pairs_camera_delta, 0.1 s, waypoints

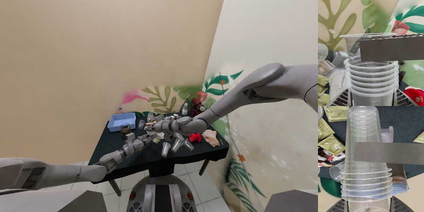R -75 171 716, -65 19 73, -66 32 -67, 57. L -54 236 728, 71 -26 65, 65 -10 -75, 57. Base. Camera 698, 0 -86 -50

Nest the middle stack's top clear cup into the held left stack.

R: rotation rx=+0.3 ry=-0.5 rz=+0.4 grip=+24 | L: position x=-1 y=+0 z=+1 rotation rx=+0.0 ry=+0.1 rz=+0.0 grip=-1 | base forward=+0 left=+0 turn_left=+0.0
